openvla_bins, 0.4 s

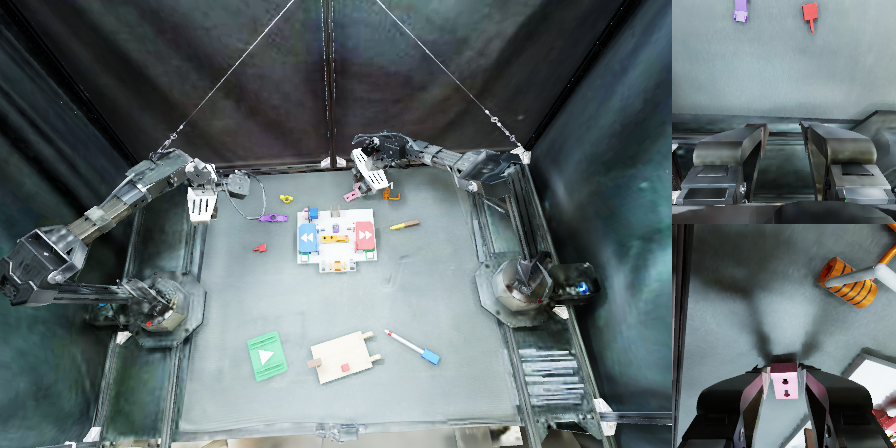R 70 -102 1180, -20 54 82, 42 80 -43, 24. L -315 -30 982, 2 44 90, 7 89 -44, 25. Camera 1036, -2 -43 -90

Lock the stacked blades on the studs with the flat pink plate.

129 124 120 129 128 126 0 128 128 128 128 128 128 102
